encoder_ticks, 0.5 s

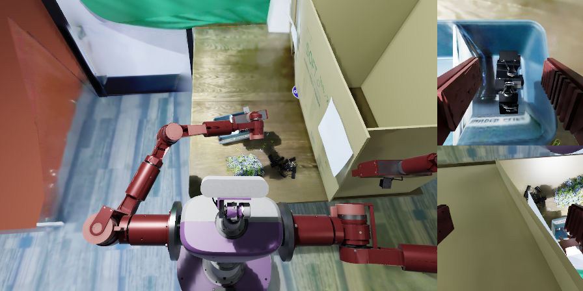R joints 109 22 -45 -115 136 114 -135, 186 -472 443, 31 5 -95, -2 100 5, 92. L joints -10 113 28 -54 -80 66 -98, 638 -104 130, 56 5 -82, 20 -98 8, 47. Camera -181 38 1262, 50 0 -87, 0 -100 0
3284,2295,1535,735,3591,3343,516,92,1939,3337,2362,1436,1135,2800,937,47

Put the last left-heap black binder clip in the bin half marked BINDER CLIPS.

3284,2295,1535,735,3591,3343,516,92,1895,3318,2292,1352,1151,2869,899,46
